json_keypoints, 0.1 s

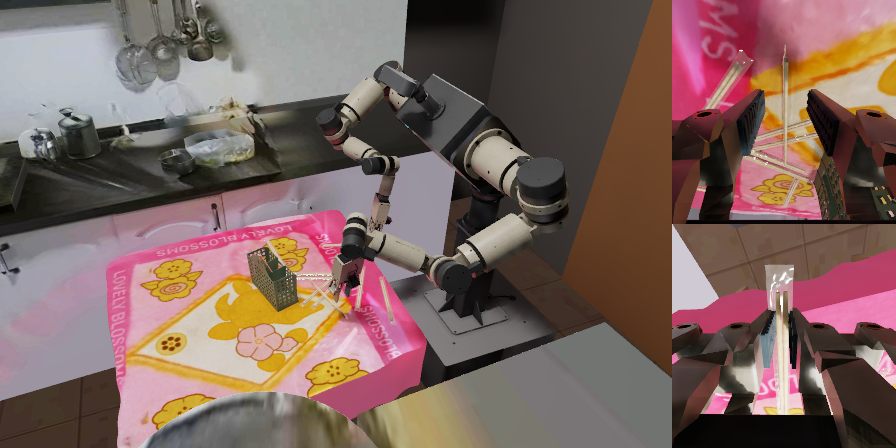R 223 -95 41, 21 1 -98, 23 97 6, 10. L 441 177 81, 6 -20 -98, 96 26 0, 35. Camera 851 1239 1125, -29 -77 -56, -94 35 0
{"right": {"points": [197.9, -95.5, 157.9, 219.7, -109.0, 39.7, 226.7, -80.0, 41.5]}, "left": {"points": [434.1, 200.3, 198.4, 467.6, 183.8, 81.1, 414.5, 169.2, 80.8]}}

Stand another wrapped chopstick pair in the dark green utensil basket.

{"right": {"points": [226.8, -97.1, 198.2, 250.7, -99.4, 79.9, 262.0, -75.3, 84.8]}, "left": {"points": [433.8, 200.3, 198.3, 467.8, 183.9, 81.1, 414.2, 169.2, 80.7]}}
